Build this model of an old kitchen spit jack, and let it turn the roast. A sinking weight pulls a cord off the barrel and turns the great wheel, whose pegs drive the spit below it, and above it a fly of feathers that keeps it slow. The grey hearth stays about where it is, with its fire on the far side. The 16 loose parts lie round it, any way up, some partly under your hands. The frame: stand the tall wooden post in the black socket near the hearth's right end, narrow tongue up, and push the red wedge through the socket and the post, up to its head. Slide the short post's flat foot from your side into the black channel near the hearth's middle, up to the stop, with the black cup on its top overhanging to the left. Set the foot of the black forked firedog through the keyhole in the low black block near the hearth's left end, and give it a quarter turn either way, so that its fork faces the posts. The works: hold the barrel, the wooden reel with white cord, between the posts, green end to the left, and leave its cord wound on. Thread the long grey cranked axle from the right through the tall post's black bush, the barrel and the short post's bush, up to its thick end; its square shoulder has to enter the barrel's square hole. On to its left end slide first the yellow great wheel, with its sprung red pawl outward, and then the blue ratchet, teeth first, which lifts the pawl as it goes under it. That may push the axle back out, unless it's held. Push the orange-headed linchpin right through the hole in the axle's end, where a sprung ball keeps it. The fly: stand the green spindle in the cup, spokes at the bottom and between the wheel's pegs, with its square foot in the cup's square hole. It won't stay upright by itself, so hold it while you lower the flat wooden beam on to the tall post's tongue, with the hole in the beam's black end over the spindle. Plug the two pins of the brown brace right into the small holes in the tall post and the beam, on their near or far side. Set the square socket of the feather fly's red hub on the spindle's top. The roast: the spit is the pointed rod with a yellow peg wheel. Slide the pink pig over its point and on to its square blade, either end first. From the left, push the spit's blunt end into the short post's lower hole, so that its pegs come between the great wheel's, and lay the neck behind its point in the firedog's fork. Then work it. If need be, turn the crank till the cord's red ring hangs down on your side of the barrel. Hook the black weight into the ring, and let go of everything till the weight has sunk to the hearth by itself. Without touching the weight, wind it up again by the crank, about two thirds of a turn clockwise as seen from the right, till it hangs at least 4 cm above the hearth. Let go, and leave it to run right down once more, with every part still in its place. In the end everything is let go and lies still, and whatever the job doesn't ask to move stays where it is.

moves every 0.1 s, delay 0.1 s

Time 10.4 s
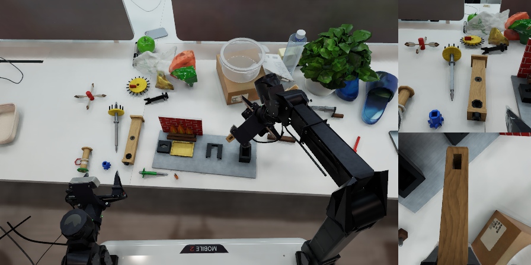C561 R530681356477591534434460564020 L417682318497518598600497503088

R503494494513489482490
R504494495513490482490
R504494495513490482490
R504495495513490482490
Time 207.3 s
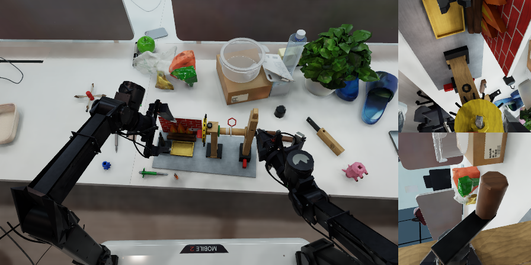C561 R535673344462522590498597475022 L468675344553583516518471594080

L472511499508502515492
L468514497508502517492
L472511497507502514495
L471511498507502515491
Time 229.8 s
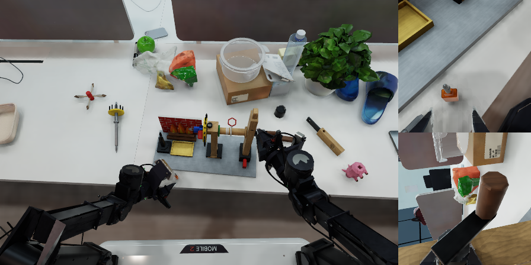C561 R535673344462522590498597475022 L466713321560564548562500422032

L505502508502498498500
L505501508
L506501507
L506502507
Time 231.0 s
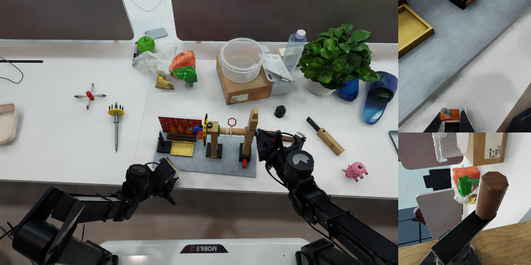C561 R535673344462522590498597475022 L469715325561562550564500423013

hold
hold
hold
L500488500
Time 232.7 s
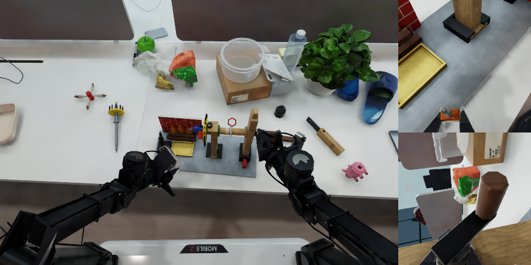C561 R535673344462522590498597475022 L471702330562561548557506418013

L513490519511519506490
L514490520511520505490
L514489520511520505490
L513489519512519504490
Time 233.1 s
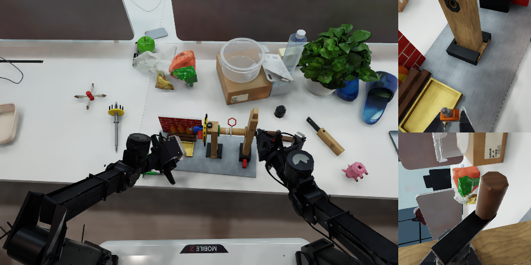C561 R535673344462522590498597475022 L476698339568560542537521409013

L514489519512519504490
L514489520512519503490
L513489520513519503490
L512490518513518502490
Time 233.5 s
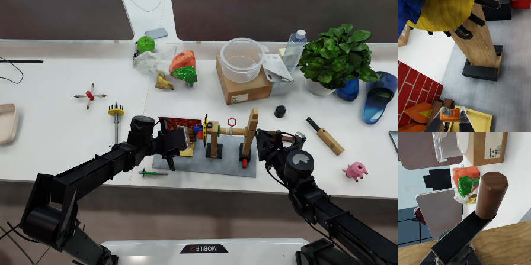C561 R535673344462522590498597475022 L481693349574558535515536408013

L508493509508512501490
L507494507507511500490
L508493508507511500490
L508493509507510500490
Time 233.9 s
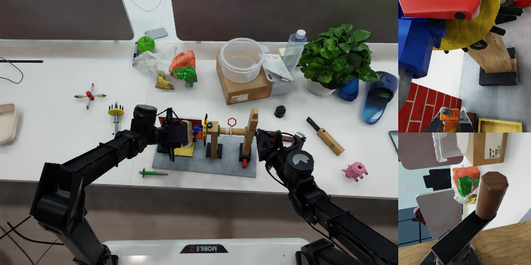C561 R535673344462522590498597475022 L484691354578555530501547412013

L506494506505508500490
L503489498503506500490
L501482492502505499490
L501485492501504499490
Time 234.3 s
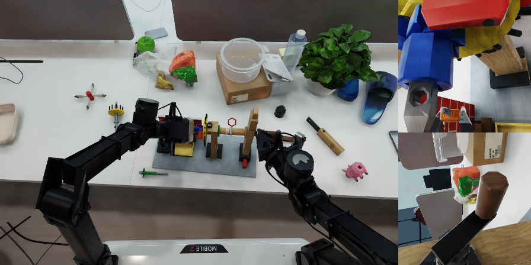C561 R535673344462522590498597475022 L486689357579555528494552415013

L502489495501503498490
L501496497
L501497497
L501497497
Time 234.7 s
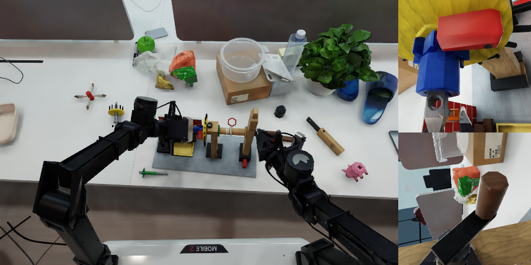C561 R535673344462522590498597475022 L486686356580554527493553415013

L501497497
L500498498
L500498498
hold
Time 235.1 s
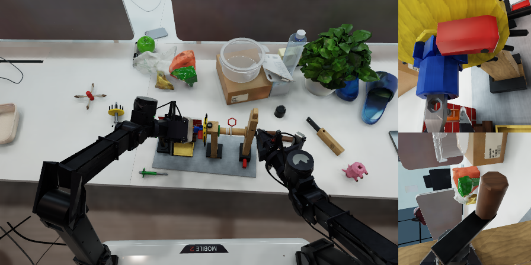C561 R535673344462522590498597475022 L486685355581553526492553415013

hold
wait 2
L500499500
L500498499
L501497499
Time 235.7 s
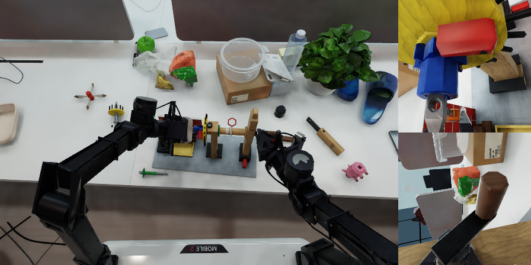C561 R535673344462522590498597475022 L486685355581553526492553415013

L501496499
L501495498
L501493497
L501494497
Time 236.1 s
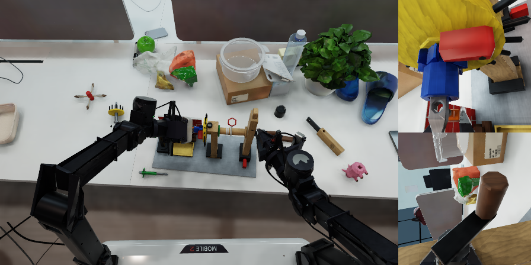C561 R535673344462522590498597475022 L486684355581553526492553415013

L500495497
L500495497
L500496497
L501495497
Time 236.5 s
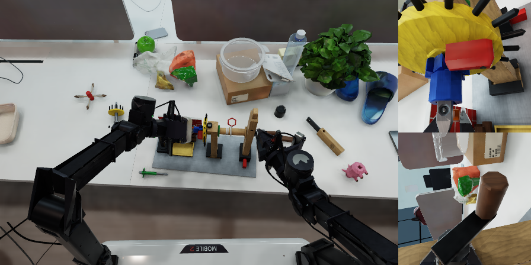C561 R535673344462522590498597475022 L486682353581553526492553416013

L501493496
L501494497
L501494497
L501494496
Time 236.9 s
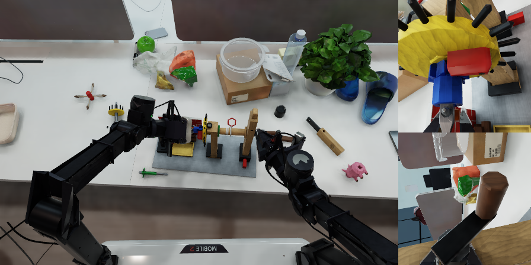C561 R535673344462522590498597475022 L486680352581553526492553416013

L501495497
L501496498
L502496498
L502496498
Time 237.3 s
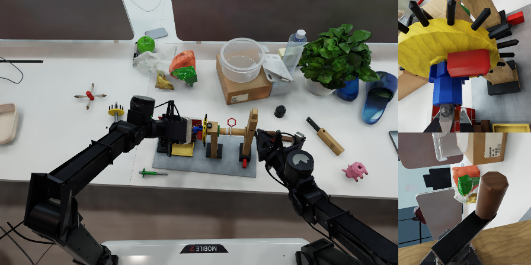C561 R535673344462522590498597475022 L486680352580554526492553416013

L502496498
L502496498
L502496498
L500500500500500500490
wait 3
L500501501
L500502502
R500500500500500500521 L500502501500500500515
R500500500500500500521 L500502501500500500515
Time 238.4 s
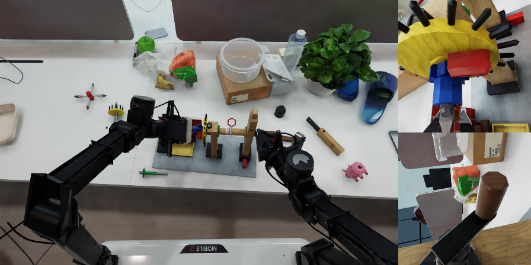C561 R535673344462522590498597475023 L486679352580554526492553415014

R500501500500500500517 L500502502500500500512
R500506498 L498504504
R500506498 L498504504
R500507498 L498504504
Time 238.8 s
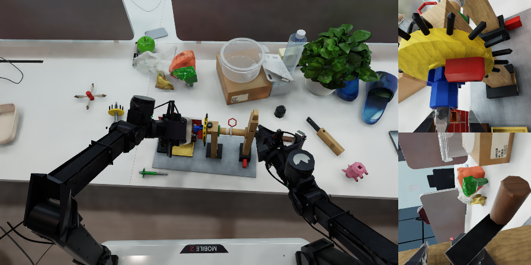C561 R535672345462520590498597478041 L486679351581553525492552415026

R500506499 L498504504
R500504499 L499503503
R500503500 L499502502
hold
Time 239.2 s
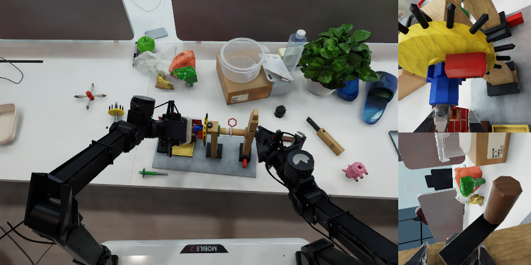C561 R535673344462521590498597476041 L486680352580554526492553415026

hold
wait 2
R505498488 L490493497
R510495475 L480486494
R512494469 L475480490
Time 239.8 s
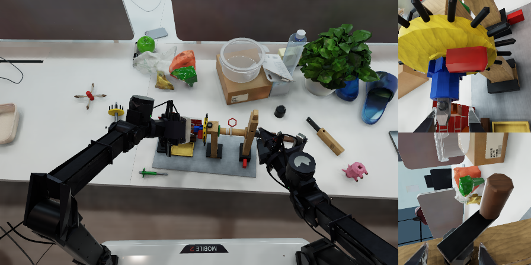C561 R536672342462521590498597476041 L483679352579554527493553415026

R511496469 L476480487
R513505484497499491500 L482493485497499503500
R515510498496499482500 L487504486494497507500
R517512506496498477500 L490512486493495510500
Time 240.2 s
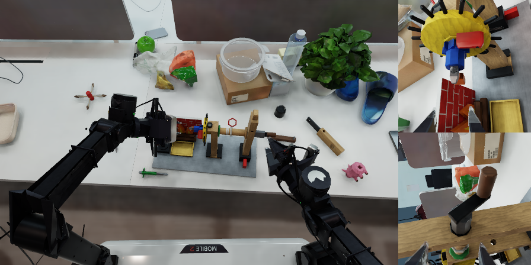C561 R541671333464524590503597476041 L475673349578556528493552415026

R517509507498497477500 L489515486492494511500
R517509507498495477500 L488513487494494511500
R518509507498495477500 L488514487493494511500
R518509508497494477500 L488515487493494511500
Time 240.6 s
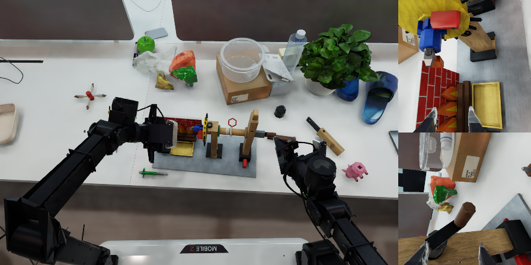C561 R549675336470537588530591472041 L471677346567568529493545411026

R518509508497493477500 L488515486493494511500
R517509507496492478500 L487514486494494511500
R517508507496491478500 L487514486494494511500
R518509507495491478500 L487514487494494512505
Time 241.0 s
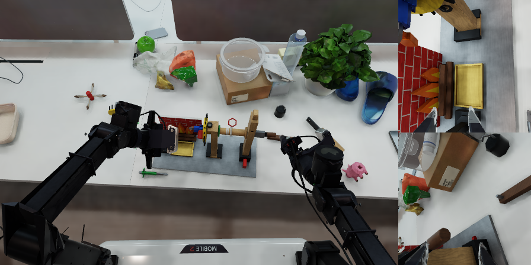C561 R556679339476548584555578471041 L467682342555578529493539408026

R518509507495490479500 L487514487494494512505
R519509507495489480500 L487514486495494512500
R519509508495488480500 L487514486496494513500
R519510508494488480500 L487514486496495513500
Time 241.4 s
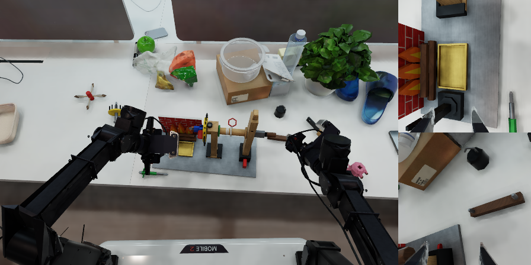C561 R564683343481559578576559473041 L462687338541587528494533406031

R519510508493487481500 L487514486496495513500
R520510508493486482500 L486514486497495513500
R521511508493485483500 L486513486497495513500
R521511508492484483500 L485513487497495513500
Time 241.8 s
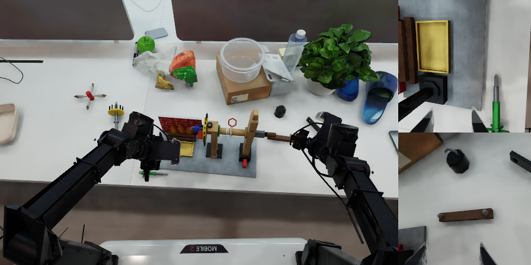C561 R573687346485570570591538481041 L458691334525593527493529405031

R520511508492483484500 L486513487498495513500
R520510507492483486500 L485513486498495514500
R521511507492482487500 L485513486499496514500
R521511507492481488500 L485514487499496514500
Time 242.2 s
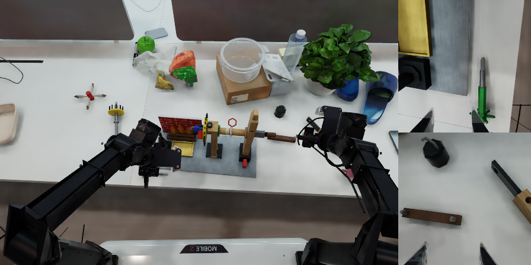C561 R582691350488579560598518496041 L454695330508596527493527404031

R521511508492480488500 L485514487499496514500
R521512508492479490500 L485513487500496514500
R521512508492479491500 L484514486500497515500
R519511506493480494500 L488509490499498510500
